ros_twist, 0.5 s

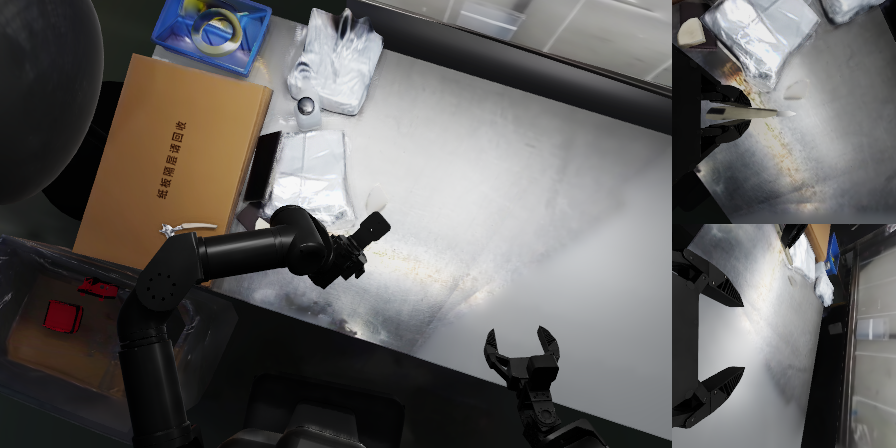R 358 -356 129, 78 20 -60, 25 -97 0, 94. L 451 8 74, 21 -17 -96, -63 -78 0, 23. Camera 315 15 1502, 13 3 -99, 19 -98 -1

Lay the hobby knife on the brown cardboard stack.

right_twist: {linear: {x: 0.000, y: 0.000, z: 0.000}, angular: {x: 0.00, y: 0.00, z: 0.00}}
right_gripper: {position: 0.094}
left_twist: {linear: {x: 0.087, y: 0.268, z: 0.045}, angular: {x: 0.01, y: 0.01, z: 0.30}}
left_gripper: {position: 0.000}
